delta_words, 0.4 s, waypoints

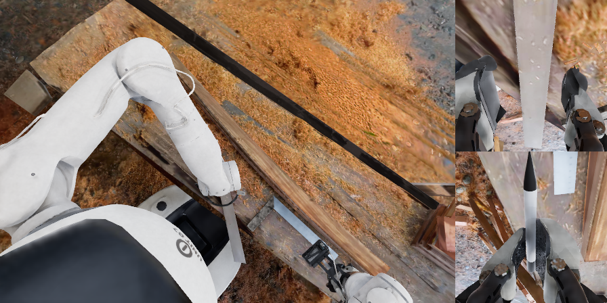R 311 809 -206, 0 100 0, 76 0 65, 8. L -20 900 54, 0 100 0, 97 0 23, 53. Camera 959, 0 98 19, 100 0 0

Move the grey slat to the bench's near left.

R right 0 tipaway 0 close 6 L right 4 down 47 away 1 tipaway 0 open 2
